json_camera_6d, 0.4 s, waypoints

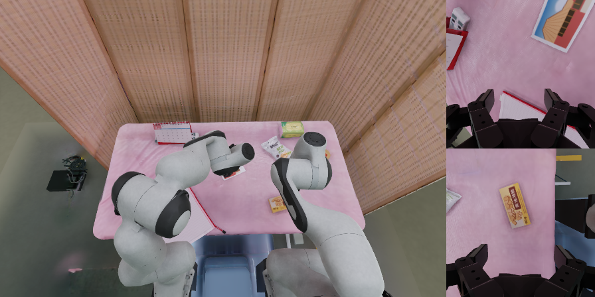R 282 147 1027, -1 54 84, -5 84 -54, 85. L -41 96 1219, -43 26 87, 63 77 8, 67. Camera 1256, 1 -52 -85
{"right": {"position": [0.282, 0.147, 1.027], "rotation": [0.999, 0.047, -0.016, -0.048, 0.837, -0.545], "gripper": 0.085}, "left": {"position": [-0.041, 0.096, 1.219], "rotation": [0.647, -0.580, 0.495, 0.631, 0.772, 0.078], "gripper": 0.067}}

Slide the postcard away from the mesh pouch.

{"right": {"position": [0.282, 0.147, 1.027], "rotation": [0.999, 0.047, -0.016, -0.048, 0.837, -0.545], "gripper": 0.085}, "left": {"position": [0.007, 0.091, 1.279], "rotation": [0.451, -0.715, 0.534, 0.719, 0.646, 0.257], "gripper": 0.062}}
